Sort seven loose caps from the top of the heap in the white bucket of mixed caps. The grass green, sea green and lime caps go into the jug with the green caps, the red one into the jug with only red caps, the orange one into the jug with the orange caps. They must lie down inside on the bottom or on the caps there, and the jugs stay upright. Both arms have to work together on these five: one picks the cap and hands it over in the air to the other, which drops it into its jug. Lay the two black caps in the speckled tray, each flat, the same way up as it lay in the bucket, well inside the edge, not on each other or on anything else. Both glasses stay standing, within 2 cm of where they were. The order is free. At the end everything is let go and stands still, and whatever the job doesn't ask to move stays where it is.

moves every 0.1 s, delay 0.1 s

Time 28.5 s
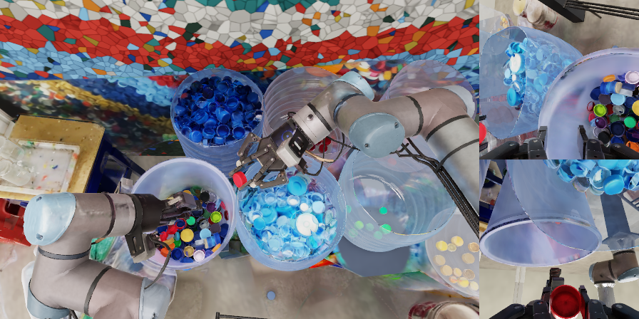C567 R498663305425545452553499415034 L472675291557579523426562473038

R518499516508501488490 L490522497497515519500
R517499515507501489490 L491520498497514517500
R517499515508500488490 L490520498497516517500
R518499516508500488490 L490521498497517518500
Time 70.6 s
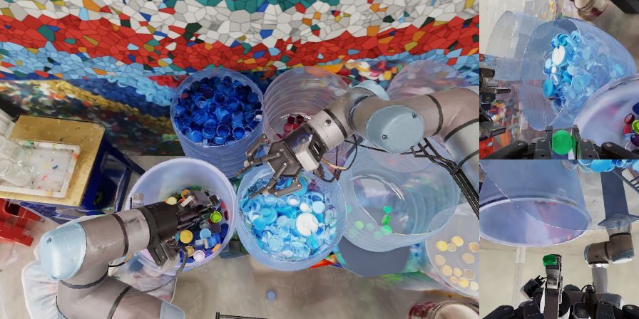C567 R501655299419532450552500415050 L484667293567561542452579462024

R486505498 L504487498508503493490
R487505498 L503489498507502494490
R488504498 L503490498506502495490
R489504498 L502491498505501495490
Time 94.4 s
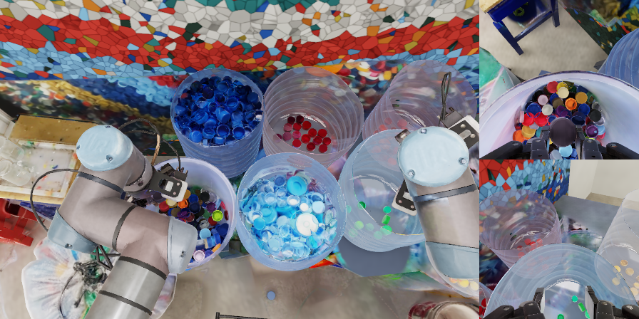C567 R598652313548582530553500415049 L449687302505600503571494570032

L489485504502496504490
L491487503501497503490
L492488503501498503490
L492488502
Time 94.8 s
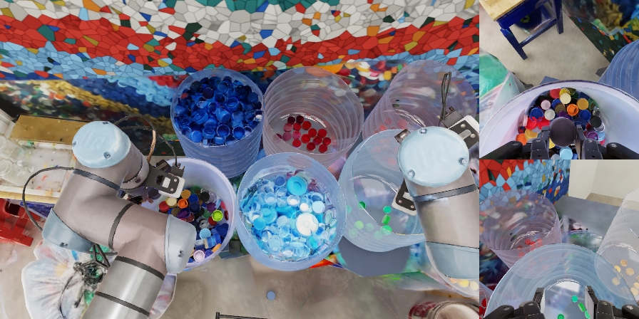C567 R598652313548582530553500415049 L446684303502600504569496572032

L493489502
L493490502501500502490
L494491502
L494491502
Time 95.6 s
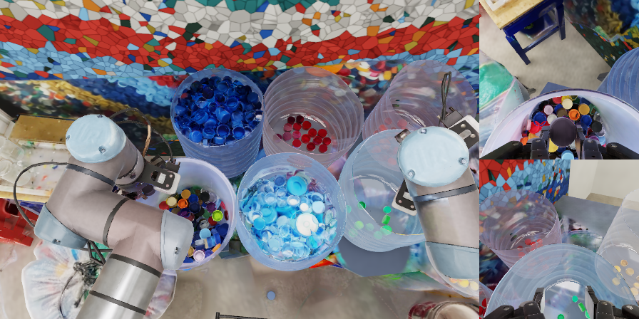C567 R598652313548582530553500415049 L444680304499600505569497572032

L496494501
L496494500
L497495500
L497495500
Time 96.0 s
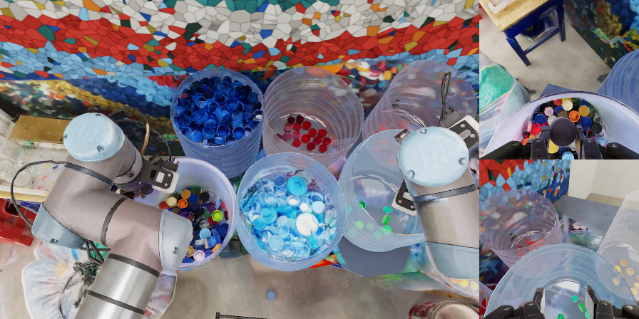C567 R598652313548582530553500415049 L443679305499600505569497572032

L497495500501500501490
L497495500
L496495500
L497495500
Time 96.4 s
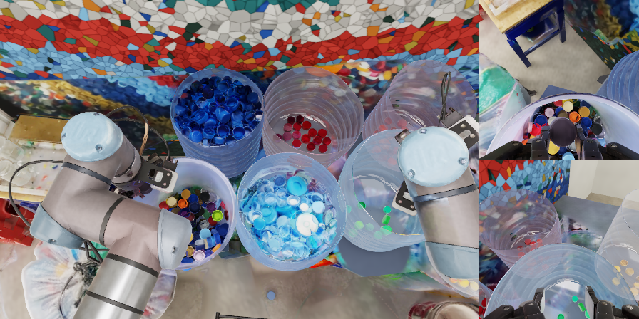C567 R598652313548582530553500415049 L442678305498600506569497572032

L497495501
L497494501
L497495500
L498496500
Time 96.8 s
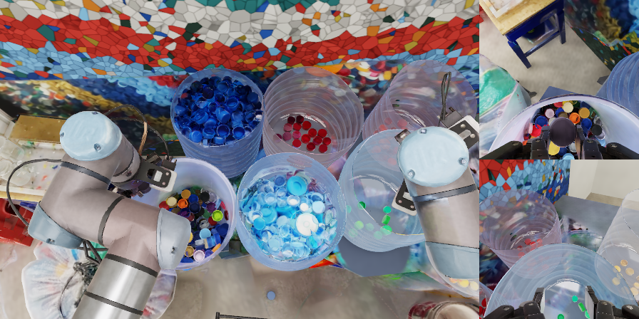C567 R598652313548582530553500415049 L442677305498600506569497572032

L498498500
L499498500
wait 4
L491503509501498501490
L467514534502495500490
L429531568505491500490
L380554599507487500490
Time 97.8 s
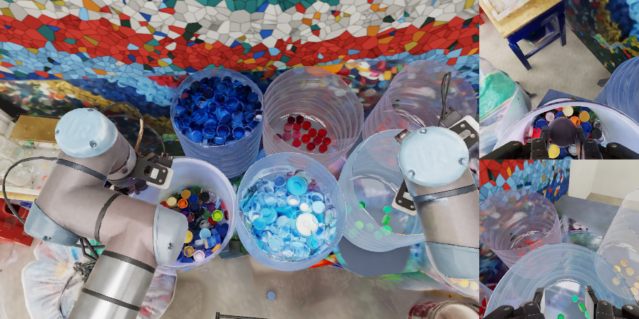C567 R598652313548582530553500415049 L438678308497600507568497573032

L392548585507489500490
L416538562505492500490
L385551565506490501490
L411540548505492500490
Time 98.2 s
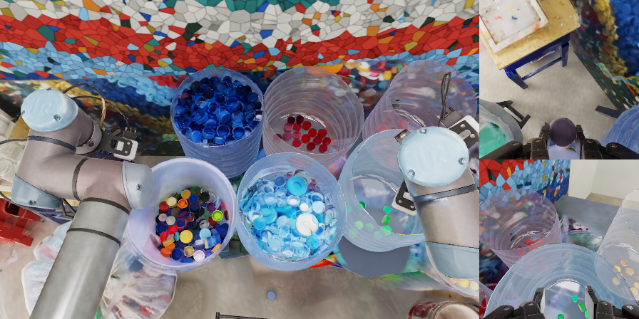C567 R598652313548582530553500415049 L414688327497599512561493579032

L364561557507489501490
L390550542505491501490
L358565541506489502490
L390551528505491502490
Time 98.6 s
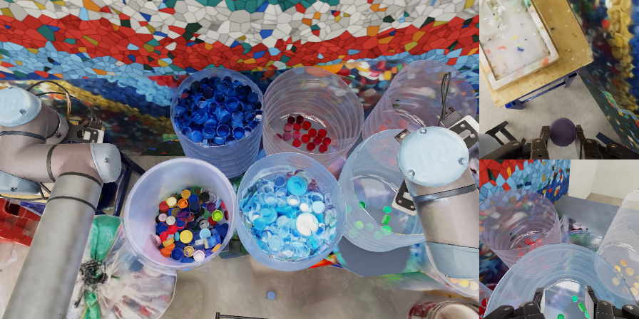C567 R598652313548582530553500415049 L386700339495599516555489583032

L378557522505491502490
L410542514504493502490
L421538509503494501490
L447526505502496501490
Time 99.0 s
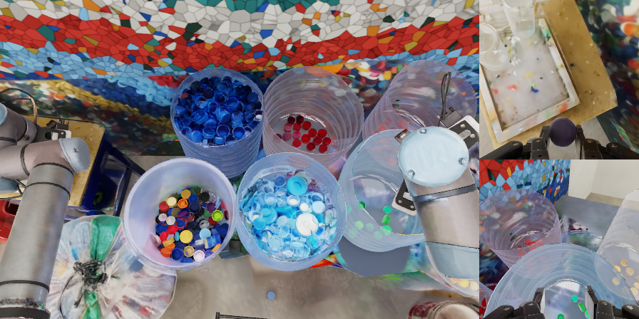C567 R598652313548582530553500415049 L359712345491598520549487586032

L467517503
L482510501
L492506501
L496504500
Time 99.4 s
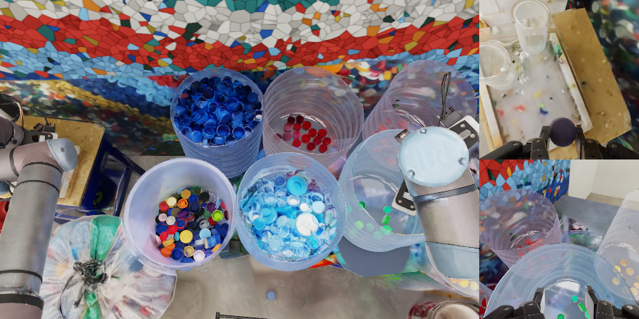C567 R598652313548582530553500415049 L349716345490597521546486587032

L499503500
hold
hold
hold
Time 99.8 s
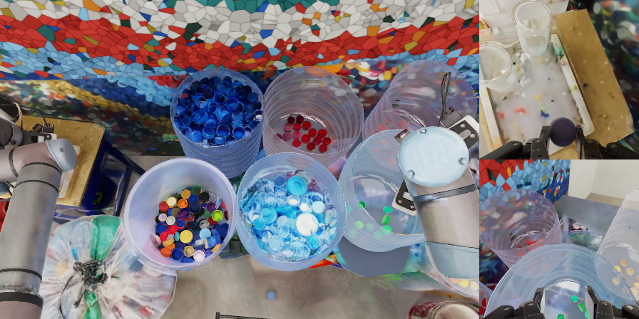C567 R598652313548582530553500415049 L348717345490597521546486588032

hold
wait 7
L497504502500499500490
L495510503500497500490
L492515504500496500490
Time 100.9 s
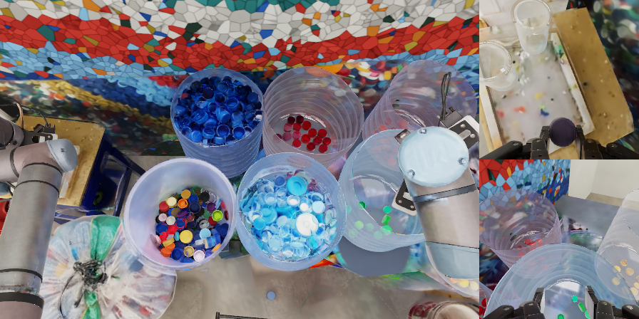C567 R598652313548582530553500415049 L348717345490597521546486588032

L490520506500495500490
L489522506500494500490
L489523506500494500490
L488524506500494500490
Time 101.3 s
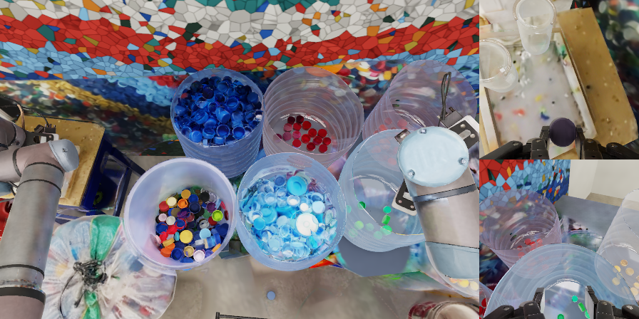C567 R598652313548582530553500415049 L347721346490597520543486589032

L488524506500494500490
L490520505500495501490
L490520505500495501490
L490520505500495501490
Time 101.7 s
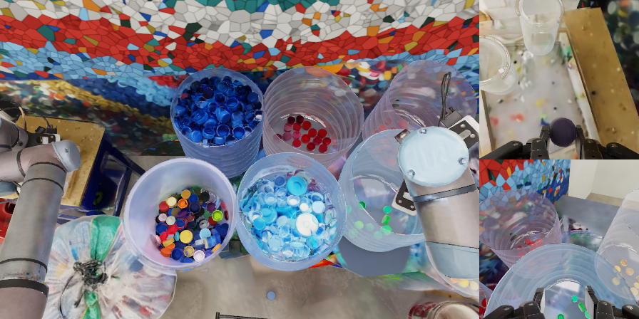C567 R598652313548582530553500415049 L344726347489597520539486591032

L490521506500495500490
L489523506500494500490
L489523506500494500490
L489522505500494500490
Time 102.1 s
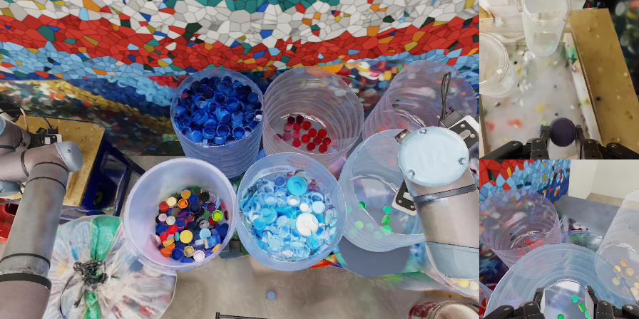C567 R598652313548582530553500415049 L342731348487597519535486593032

L492522504500496500490
L494522503
L496523502
L497523501
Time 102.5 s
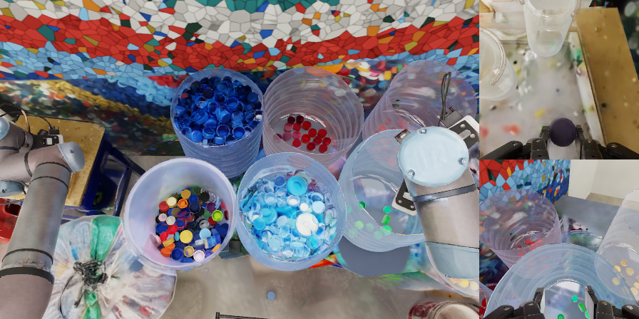C567 R598652313548582530553500415049 L340736349487597519531486594032

L498520501
L498517500
L499514499
L499512499
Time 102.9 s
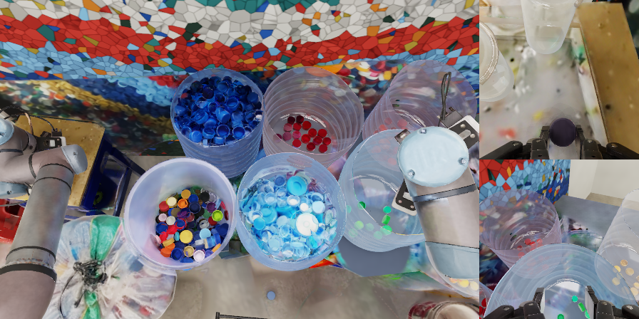C567 R598652313548582530553500415049 L340739350487597519531486594032

L499510499
L499508499
L499506499499500500520
L499505499499500500520
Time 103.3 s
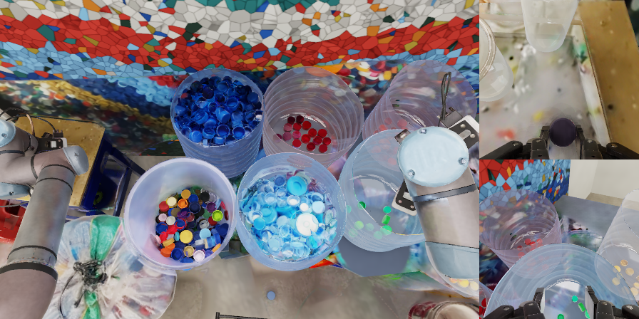C567 R598652313548582530553500415049 L340741349487597519531486594032

L499504499499500500520
L499502500500500500520
L499500501500500500513
hold
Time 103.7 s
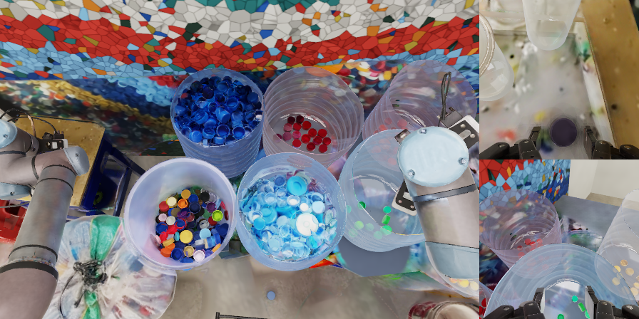C567 R598652313548582530553500415049 L340743349487597518531487594052

L499498501
hold
hold
hold
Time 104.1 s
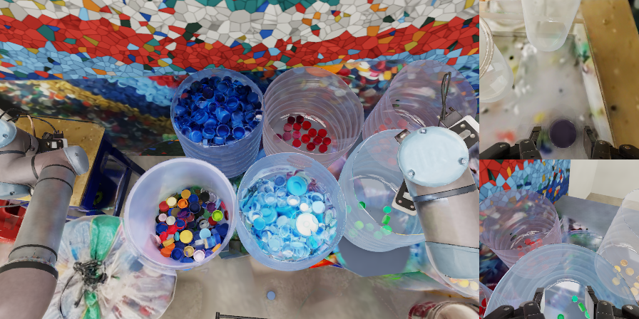C567 R598652313548582530553500415049 L340742349487597518531487594052

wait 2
L501494500
L501488500
L500482500
L500476501
L500474501
L500473501
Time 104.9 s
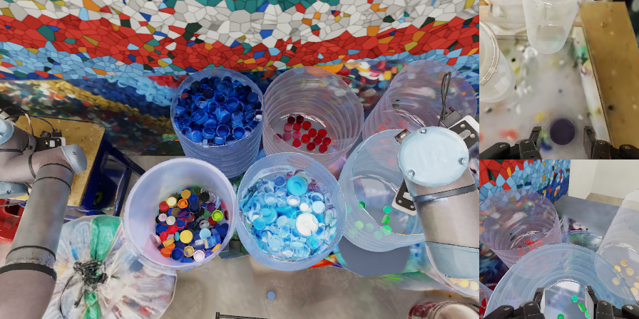C567 R598652313548582530553500415049 L340739349487597518531487594052

L500473501
L500476501
L500482500
L500488500
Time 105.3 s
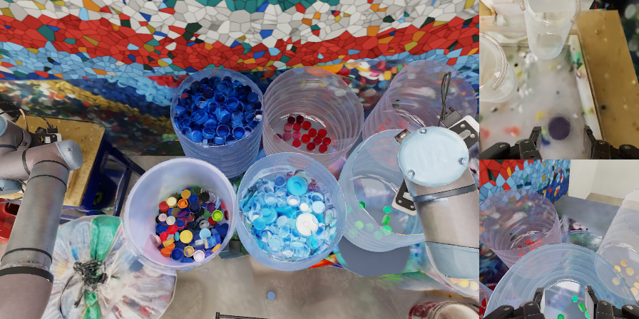C567 R598652313548582530553500415049 L340733349487597518531487594052

L500493500
L500495500
L500497501
L500497501
